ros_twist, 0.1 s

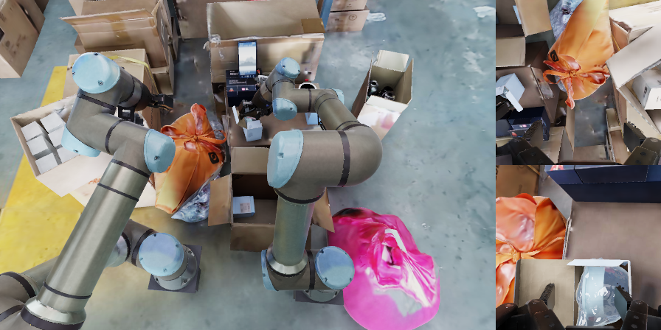R 585 34 442, 5 40 -91, 29 -88 -37, 68. L 374 307 732, 49 0 -87, 0 100 -1, 88. Camera -178 -3 1403, 49 2 -87, 7 -100 1

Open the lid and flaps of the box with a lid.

right_twist: {linear: {x: 0.003, y: -0.004, z: 0.002}, angular: {x: -0.02, y: 0.00, z: 0.03}}
right_gripper: {position: 0.066}
left_twist: {linear: {x: 0.000, y: 0.000, z: 0.000}, angular: {x: 0.00, y: 0.00, z: 0.00}}
left_gripper: {position: 0.088}
